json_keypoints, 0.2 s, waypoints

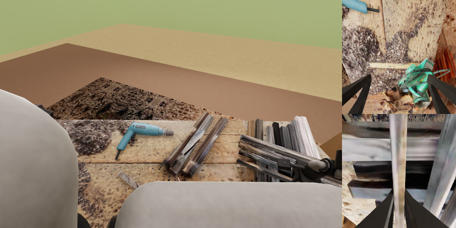R 263 -490 48, -3 1 -100, 91 -42 -3, 14. L 280 469 348, 0 1 -100, -100 1 0, 89. Base. Camera 64 58 665, 71 0 -70, 1 -100 0
{"right": {"points": [266.8, -492.0, 168.2, 247.7, -483.4, 48.8, 278.3, -497.5, 47.7]}, "left": {"points": [279.9, 468.6, 467.5, 225.7, 470.0, 347.4, 334.7, 468.8, 347.6]}, "base": [0.0, 0.0, 0.000]}

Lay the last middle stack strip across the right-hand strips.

{"right": {"points": [268.8, -495.1, 162.2, 246.1, -484.6, 42.6, 288.0, -504.2, 41.9]}, "left": {"points": [280.6, 468.7, 467.4, 225.7, 469.5, 347.6, 334.6, 469.3, 347.2]}, "base": [0.0, 0.0, 0.001]}
